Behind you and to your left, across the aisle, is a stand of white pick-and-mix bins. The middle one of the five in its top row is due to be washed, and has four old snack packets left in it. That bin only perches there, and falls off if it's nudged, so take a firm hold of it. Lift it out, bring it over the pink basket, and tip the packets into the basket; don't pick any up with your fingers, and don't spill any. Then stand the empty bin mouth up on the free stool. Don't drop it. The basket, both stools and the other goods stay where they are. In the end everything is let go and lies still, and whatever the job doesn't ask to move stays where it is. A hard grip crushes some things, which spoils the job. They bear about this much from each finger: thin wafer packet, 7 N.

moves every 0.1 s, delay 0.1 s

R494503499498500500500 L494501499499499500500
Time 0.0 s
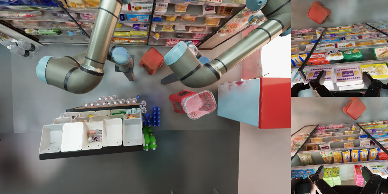C594 R644658397503588548400498509088 L464659414503589546400498509088

R488505498497500500500 L488502498499497500500
R475511496493500500500 L474504495497494501500
R467515495491500501500 L466505493496493501500
R459519494488500501500 L451509487494490502500
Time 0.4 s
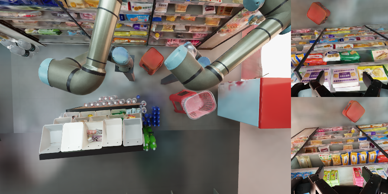C594 R637661396502591541400498510088 L457661413499590543400498503088

R458519493487500501500 L444511482494488501500
R456519493487500501500 L434514474492485502500
R456519493487500501500 L432516468492484502500
R455519493487500501500 L432518462491483502500
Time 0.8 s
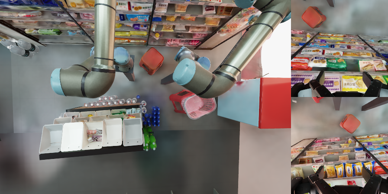C594 R621668393501596526401498510088 L434666405490594534401495486088

R455519492487499500500 L434520458491483502500
R456519492487500500500 L438522453491483502500
R456519493487500501500 L441523450491483503500
R456519493487500501500 L445524446491483502500
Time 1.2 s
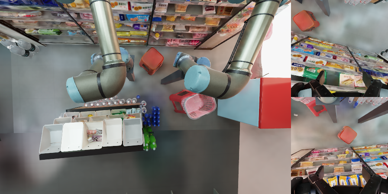C594 R605675391500600510401499510088 L410673389482596520407489466088

R456519493488500501500 L447525444491483502500
R456519492488500500500 L451527441491483502500
R456519493487500501500 L453527440491483502500
R455519493487499501500 L457529438491483502500
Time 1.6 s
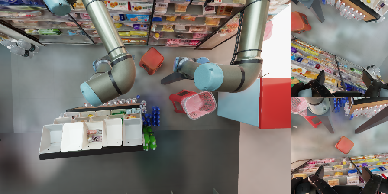C594 R588682388499600494401499510088 L392682368476597504416482448088

R455519493487500501500 L459529436491483502500
R457517493488500500500 L463530435491484502500
R460517493488500500500 L465530434491484502500
R469513495491500501500 L469532433491483502500
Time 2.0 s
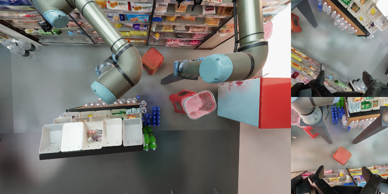C594 R573689386498598478400500510088 L377693345474596488429473434088

R478510496494500501500 L471533432491483502500
R489504499 L473534431491483502500
R495502499 L475534431491483502500
L479536431491483502500
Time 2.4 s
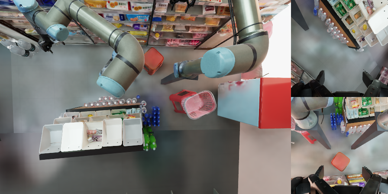C594 R567691385497596473400500510088 L366705320476593472446463424088

L481536431491483502500
L484538430491483502500
L485538430491483502500
L488540430491483502500
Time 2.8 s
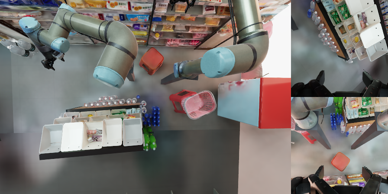C594 R567691385497596473400500510088 L359719295481588457464453419088

L490540431491483502500
L494539435491484502500
L496537440492485502500
L498531451494488501500
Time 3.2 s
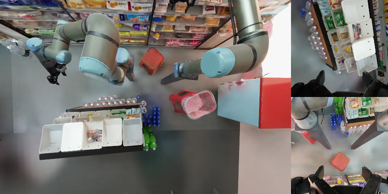C594 R567691385497596473400500510088 L355733271488582444482443420088

L499526459495490501500
L499517472496493501500
L499512480497495501500
L499505491
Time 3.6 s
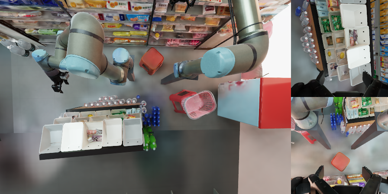C594 R567691385497596473400500510088 L355741259493579439491439422088

L499502496
hold
hold
L501504496500500500461
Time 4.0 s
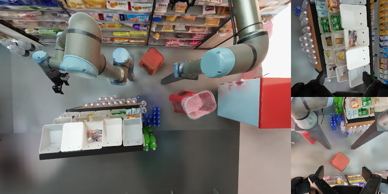C594 R567691385497596473400500510088 L355741258494579439492438422088

L502509492499499500461
L505520484498499500462
L507527478497498500479
L511539467496498500495
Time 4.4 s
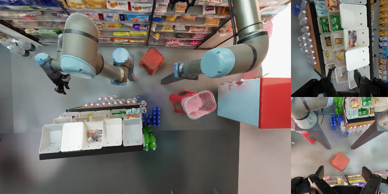C594 R567691385497596473400500510088 L356747253494578437493437423049

L512545461495497499500
L515554454495497499500
L514557452495497499500
L516559450494497500500
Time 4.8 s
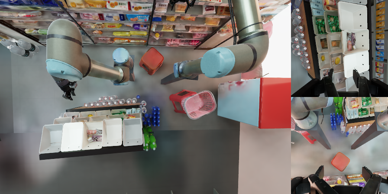C594 R567691385497596473400500510088 L360765238497574432496432426048

L515559449494497500500
L515557449494497500500
L514558448494497499500
L514557449494496499500
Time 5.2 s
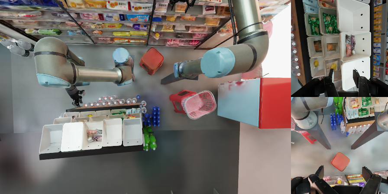C594 R567691385497596473400500510088 L365786219499568427499427432048

L514557448494496499500
L514556447494497500500
L513556446494497500500
L512552447495497500500
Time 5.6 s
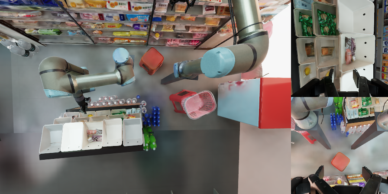C594 R567691385497596473400500510088 L369807199502562422502422438048

L511548450495497499500
L509538458496498499500
L507531464496498500500
L504520475
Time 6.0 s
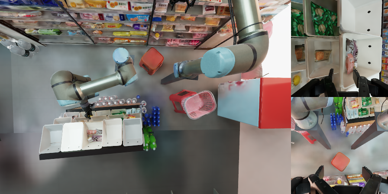C594 R567691385497596473400500510088 L372822183505558419503418442048

L503514482498499500500
L502506492
L501503496
hold
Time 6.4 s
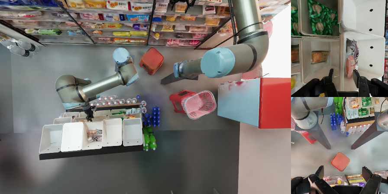C594 R567691385497596473400500510088 L373825178506556418504417444048

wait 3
L502504495
L502506490
L503513479501501501500
L502517472
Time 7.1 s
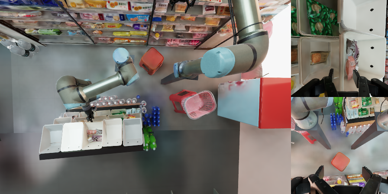C594 R567691385497596473400500510088 L373827175506557418504418444048

L503522466
L503523466
L503521471
L502517477
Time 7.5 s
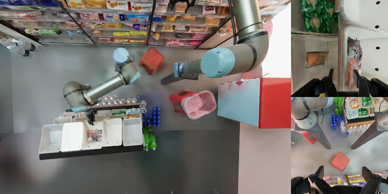C594 R567691385497596473400500510088 L374835163505557418504418443048

L501512485
L501509487
L501505493
L500502497
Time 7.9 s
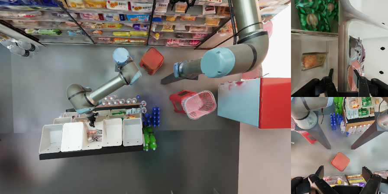C594 R567691385497596473400500510088 L374839158505557418504418443048

hold
hold
L500500500500500501460
L500500500500500501460
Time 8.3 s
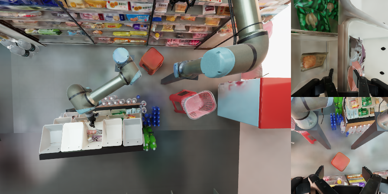C594 R567691385497596473400500510088 L374839158505557418504418443047

L500500501500500501460
L501501501500500500470
L500501500500500500487
L499500500500500500493
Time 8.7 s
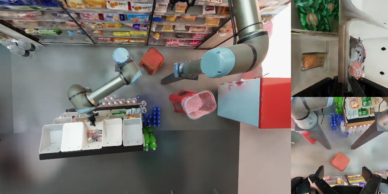C594 R567691385497596473400500510088 L374839158504557418505418443005

L499500500500500500495
L499499500500500500495
L499499500500500500495
L499499500
L499499500
L500498499
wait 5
L500494501
L500489502
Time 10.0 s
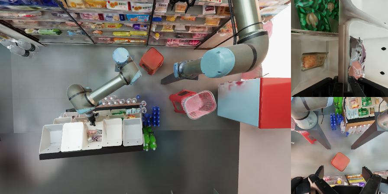C594 R567691385497596473400500510088 L374839158505557418504418443006

L499480504
L499476506
L498464510
L498458513
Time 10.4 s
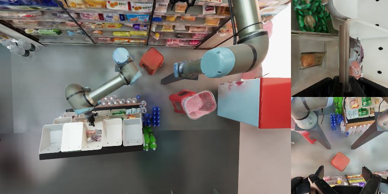C594 R567691385497596473400500510088 L374830160505558418504418443007

R497499495 L497445522
R495499489 L497439529501500500493
R488497475501499500500 L496437542
R484497466 L495442549502500499493
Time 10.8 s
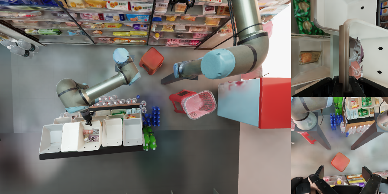C594 R565691382497596473400500510088 L374809170505558419504419442007

R477496451502499500500 L495454561
R475496443502499501500 L496461566501499499493
R473495433503498501500 L504475569501496500493
R474496431503498501500 L512481567501494500493
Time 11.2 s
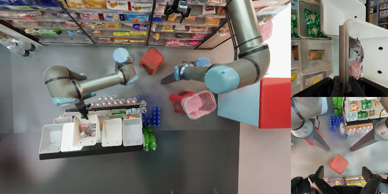C594 R556690362497597476400499508088 L373794193506560420504420440007

R476497429504499500500 L525491558500489500493
R478498429504499501500 L534493549500487500493
R481499428503499501500 L546497536500483500493
R483499428503498501500 L552498529500481500493
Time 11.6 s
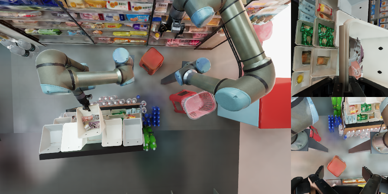C594 R547689336497598480400498506088 L385791212519560423514420441007

R486501428503498501500 L559501521500479500493
R489502427503498501500 L563501518500478500493
R494504427503499501500 L567503514500478499493
R496505427503499500500 L569502511499477499493
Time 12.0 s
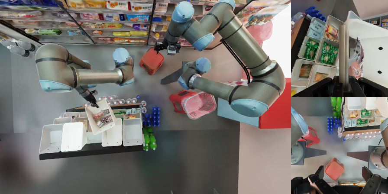C594 R542689309496599484400497504088 L407792218539561431530420447007

R501507428503498501500 L571503509499477499493
R504508429503498501500 L572503508499477499493
R510510430503498501500 L573503507500477499493
R512511430503499500500 L573503506500477499493
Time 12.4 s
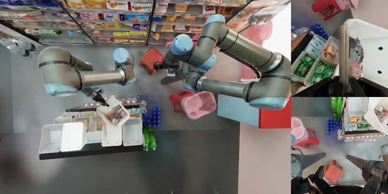C594 R543692283496599487400496501088 L433793221558560444543420459007

R518514432503499500500 L574503506500478499493
R520516434503499501500 L574503506500478498493
R526520437503498501500 L575503506500479498493
R528523439503498501500 L576503507500479498493
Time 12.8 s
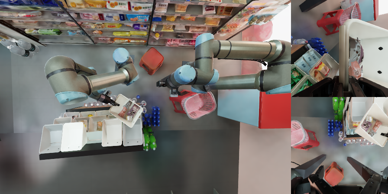C594 R550698258495599491400495499088 L459793222571559463553419473007

R532530443503498500500 L576503507500479498493
R533534446503499500500 L576503507500479498493
R534544453503499500500 L576503507500480499493
R532551459503499501500 L576502507500482499493
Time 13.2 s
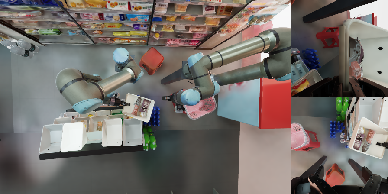C594 R561710238495600495400495497088 L486794223579558482557419488007

R525559470503498501500 L573501507501483499493
R519562478503498501500 L569501507501484498493
R510556488503499500500 L557501506501487499493
R505548494 L548501506501490499493
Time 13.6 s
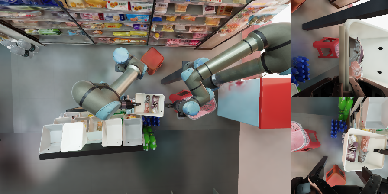C594 R569732228494600498400494495088 L511795225582558499558418500007

R500532498501499500500 L533501505501494499493
R500524499 L523501504501496499493
R500511500 L511501503
R500505500 L505501501
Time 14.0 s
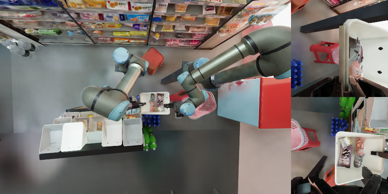C594 R569741228494600499400494494088 L520795225582558504558418504007

L501500501
hold
L502500502
L501500502
L501500502
hold
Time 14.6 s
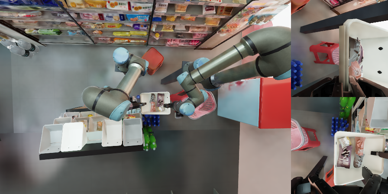C594 R569741228494600499400494494088 L520795226582557505557418503007

hold
hold
hold
R503506501501500500461
R505511501501501500461
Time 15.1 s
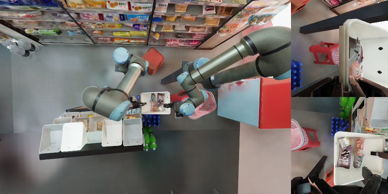C594 R569742228494600499400494494086 L520795226582557505557418503007

R509525502501501500463
R511534502500501500479
R511544502500500499495
R508546502
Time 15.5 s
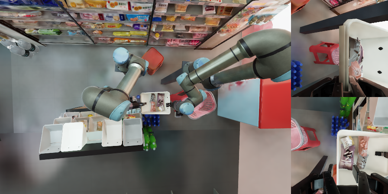C594 R572752228494600500400494495049 L520795226582557505557418503007

R504547501
R502546501
R500538500
R500531501
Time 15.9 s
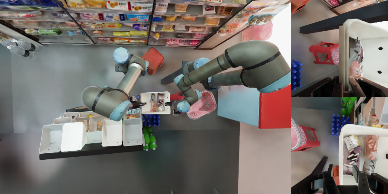C594 R573769229494600500400494495049 L520795226582557505557418503007

R500522501
R500518501
R500510500
R500504501
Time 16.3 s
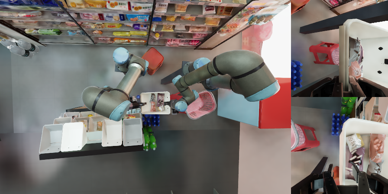C594 R572775229494600500400494495049 L520795226582557505557418503007

R501501501
hold
hold
R501500500500500500460
R501500500500500500460
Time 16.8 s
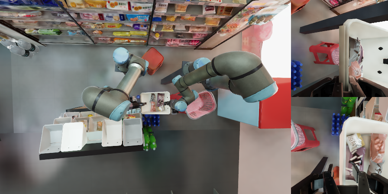C594 R573776229494600500400494495046 L520795226582557505557418503007

R500500500500500500460
R500500500500500500470
R500500500500500500485
R499500500500500501493
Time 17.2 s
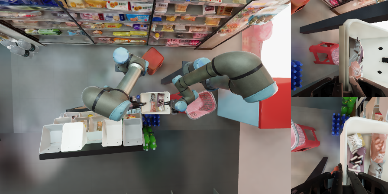C594 R573776229495600500400495495007 L520795226582557505557418503007

R499500500500500501493
R499500500500500501493
hold
hold
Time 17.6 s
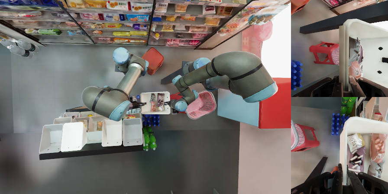C594 R573776229494600500400494495007 L520795226582557505557418503007

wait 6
L500500500500500500540
L500500500500500500540
L500500500500500500540
L500501500500500500530
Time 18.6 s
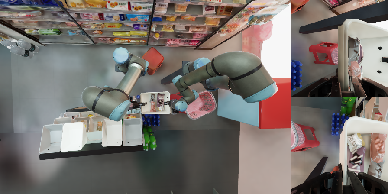C594 R573776229494600500400494495008 L520795226582557504557418503032

L500501500500500500516
hold
hold
hold
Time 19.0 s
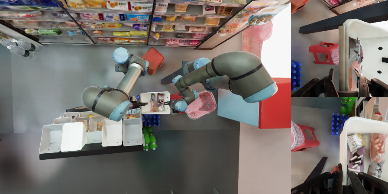C594 R573776229494600500400494495008 L520795226582557504557418503048

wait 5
L494496499
L489492499
R506501499 L476483498
R512503498 L468478497
R527508497500498500493 L459472496
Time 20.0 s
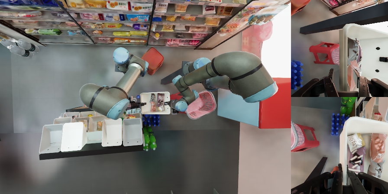C594 R574776228494600500400494495008 L513790226582557505557418503048

R537512497500497500493 L456470496
R553516496501496500493 L453471497
R561518495501496500493 L452473498500501501500
R572521494501494500493 L450476500
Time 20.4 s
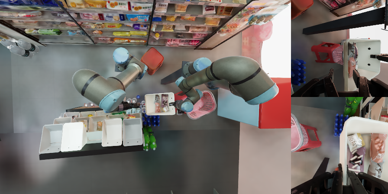C594 R591781226493600500401493491008 L497780225582557504557418502048

R576523494500494500493 L449477501500502500500
R578524494500494500493 L448480502
R578524495500495500493 L448481502499502500500
R577523495500494500493 L447482502
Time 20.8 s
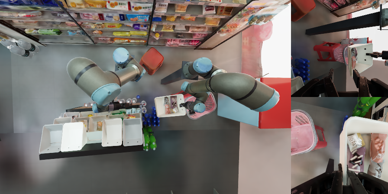C594 R619789223493600499402493483008 L478772226582557503557418501048

R577523495500494500493 L447483503500502501500
R577524496501494500493 L447484504500502500500
R577524497501494499493 L447485504
R578524498501494498493 L446485504500502500500
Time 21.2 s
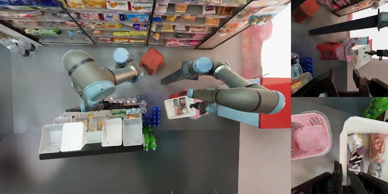C594 R647798220494600498403494476008 L459766227582557501557418500048

R579523499501494498493 L446486504
R580523500502494497493 L447487506500502500500
R580523500502494497493 L447488505
R580522502502494495493 L450489506500502500500
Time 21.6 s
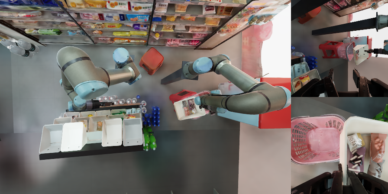C594 R677806218498600499405498468008 L439761229582557499557418499048

R581520504502495494493 L453490505
R580517507504495492493 L466493504
R581515509505495490493 L476495502
R574509511507495486493 L490498501
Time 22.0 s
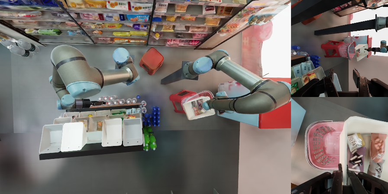C594 R707812219508600503408508462008 L425758231582557498557418498048

R569504514508496483493 L495499501
R553497514510498481493
R542493515510499480493
R524492511511500479493
